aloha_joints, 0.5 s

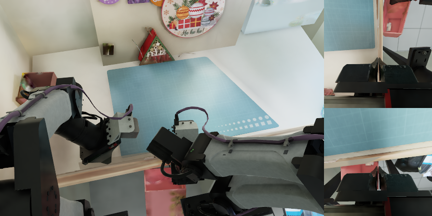R joints 46 60 11 -27 18 52, 109 -93 -40, 38 -5 -92, -14 -99 0, 3. L joints -5 82 41 -55 33 85, 171 93 29, -14 -53 -83, -99 2 16, 2. Camera -120 28 706, 52 -13 -85, -21 -98 2
[-0.091, 1.436, 0.707, -0.958, 0.576, 1.492, 0.02, 0.808, 1.050, 0.192, -0.473, 0.318, 0.914, 0.03]

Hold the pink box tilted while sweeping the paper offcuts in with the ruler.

[-0.042, 1.484, 0.750, -1.064, 0.600, 1.477, 0.00, 0.808, 1.050, 0.192, -0.473, 0.318, 0.914, 0.00]
